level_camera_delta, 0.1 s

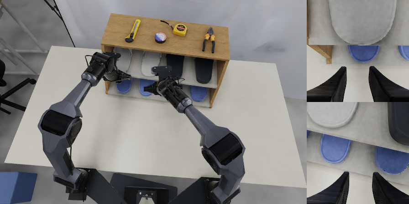R 57 725 405, -3 87 49, 100 0 7, 28. L -159 739 458, 3 96 27, 99 1 -14, 28. Camera 893, 3 91 42, 100 -3 0

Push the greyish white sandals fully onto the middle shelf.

R499501500500500501499 L505490503507501498499
